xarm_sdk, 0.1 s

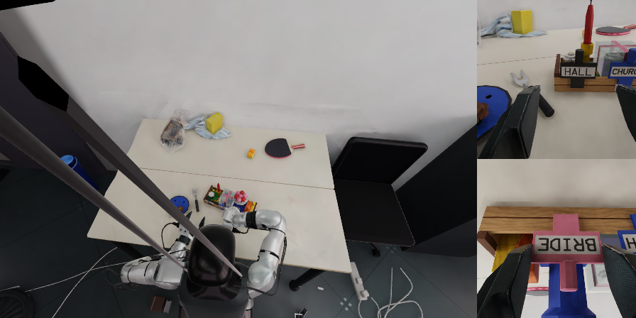R 313 -40 53, 47 -13 -87, 30 95 2, 53. L 271 137 70, 96 -28 0, -28 -96 1, 62. Camera -119 -57 1012, 62 3 -79, 8 -100 3
right.set_servo_cartesian([313.4, -39.5, 53.4, 178.9, 29.3, 161.7])
right.set_gripper_position(545)
left.set_servo_cartesian([271.3, 137.1, 69.5, 101.2, -89.2, 62.3])
left.set_gripper_position(637)

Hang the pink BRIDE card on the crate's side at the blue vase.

right.set_servo_cartesian([312.4, -41.4, 50.7, 179.1, 29.4, 161.5])
right.set_gripper_position(398)
left.set_servo_cartesian([271.2, 137.0, 69.5, 99.3, -89.3, 64.1])
left.set_gripper_position(629)
